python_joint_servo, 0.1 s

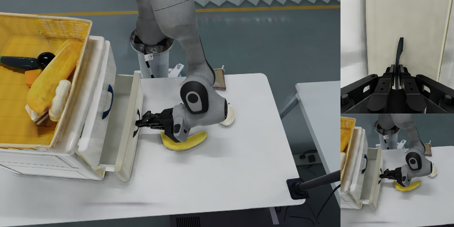R joints 14 41 13 -105 -63 94 14, 555 47 94, 4 -89 -45, 4 -45 89, 8. Camera 909 195 865, -47 -5 -88, -11 99 1
arm.servo_j([0.240, 0.715, 0.235, -1.826, -1.105, 1.644, 0.253])
arm.gripper.move(0.008)

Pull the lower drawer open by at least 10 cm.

arm.servo_j([0.340, 0.815, 0.250, -1.624, -1.029, 1.481, 0.248])
arm.gripper.move(0.000)
